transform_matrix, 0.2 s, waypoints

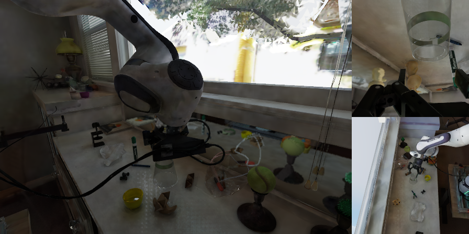R 531 1 140, 30 64 -70, -91 42 0, 71. Camera 208 -444 396, 63 72 -28, 75 -66 -2
matrix: -0.292 -0.908 0.300 0.531 -0.641 0.418 0.643 0.001 -0.710 -0.004 -0.705 0.140; gripper: 0.071

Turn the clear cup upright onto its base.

matrix: -0.295 -0.909 0.293 0.535 -0.645 0.416 0.641 0.000 -0.705 0.001 -0.709 0.134; gripper: 0.070
